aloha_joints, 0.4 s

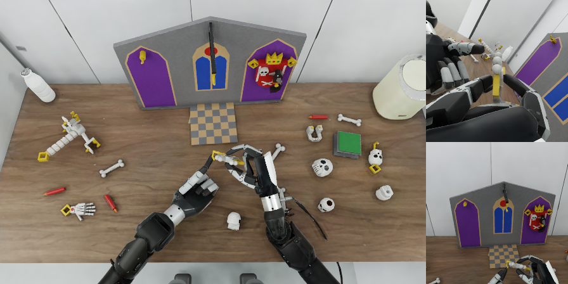R joints -7 -17 35 -2 -4 -9 -26, 421 -40 129, 26 97 -4, 81 -19 55, 14, tips -7 140 175, -5 174 171, -12 129 110, -34 125 105, -51 127 109. L joints -6 16 -34 -20 -104 4 40, 416 18 110, 65 -32 69, 65 -23 -72, 69, tips 58 109 171, 54 201 164, 41 131 105, 62 128 97, 78 128 96. Camera 149 0 849, 41 0 -91, -1 -100 0
[-0.109, 0.282, -0.588, -0.345, -1.814, 0.075, 0.692, 0.68, 0.058, 0.109, 0.171, 0.054, 0.201, 0.164, 0.041, 0.131, 0.105, 0.062, 0.128, 0.097, 0.078, 0.128, 0.096, -0.121, -0.288, 0.615, -0.031, -0.075, -0.164, -0.449, 0.14, -0.007, 0.140, 0.175, -0.005, 0.174, 0.171, -0.012, 0.129, 0.110, -0.034, 0.125, 0.105, -0.051, 0.127, 0.109]

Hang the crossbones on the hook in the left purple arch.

[-0.122, 0.268, -0.587, -0.326, -1.826, 0.072, 0.703, 0.75, 0.058, 0.110, 0.171, 0.054, 0.201, 0.164, 0.041, 0.131, 0.105, 0.062, 0.128, 0.097, 0.078, 0.128, 0.096, -0.129, -0.295, 0.628, -0.033, -0.074, -0.160, -0.451, 0.00, -0.007, 0.140, 0.175, -0.005, 0.175, 0.171, -0.012, 0.129, 0.110, -0.034, 0.125, 0.105, -0.051, 0.127, 0.109]
